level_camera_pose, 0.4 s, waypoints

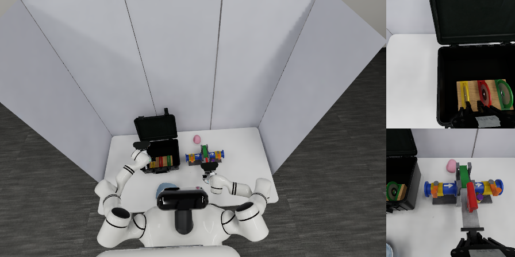R 79 1237 471, -6 87 50, 99 0 11, 14. L -307 1227 569, -5 93 37, 99 0 14, 19. Camera 1376, -1 83 56, 100 2 0
R520809368494587550599500511014 L423807392495593537599500514019

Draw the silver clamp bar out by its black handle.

R520809366494586550599500511000 L423807392495593537599500513020
